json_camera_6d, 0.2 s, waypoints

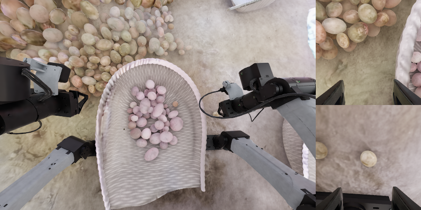R 302 25 486, 2 25 97, 97 -24 4, 52. L -268 -29 358, 4 -28 96, 99 13 0, 50. Camera 573, 3 -25 -97
{"right": {"position": [0.302, 0.025, 0.486], "rotation": [-0.237, -0.940, 0.246, 0.971, -0.235, 0.037], "gripper": 0.052}, "left": {"position": [-0.268, -0.029, 0.358], "rotation": [0.122, -0.951, -0.284, 0.992, 0.127, 0.001], "gripper": 0.050}}

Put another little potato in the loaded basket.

{"right": {"position": [0.309, 0.038, 0.526], "rotation": [-0.298, -0.923, 0.243, 0.954, -0.284, 0.092], "gripper": 0.052}, "left": {"position": [-0.268, -0.029, 0.358], "rotation": [0.121, -0.954, -0.276, 0.992, 0.126, -0.001], "gripper": 0.050}}
